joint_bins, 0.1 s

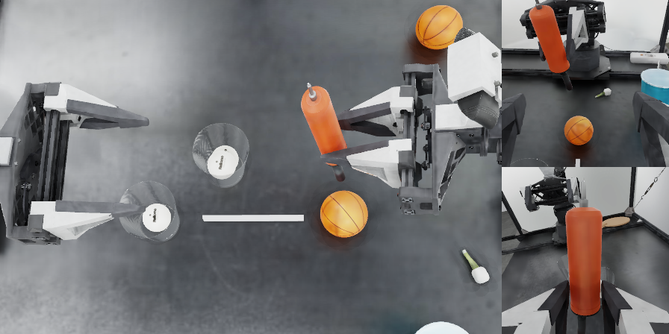R joints -7 -29 56 -1 -9 9, 40 -88 235, 9 94 -32, 98 -15 -16, 33. L joints 0 -36 63 0 -26 -1, 1 112 284, 0 -100 -2, -100 0 2, 80. Camera -153 -6 793, 28 1 -96, 0 -100 -1

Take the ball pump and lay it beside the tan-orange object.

132 147 124 121 100 126 0 128 137 122 127 126 130 253
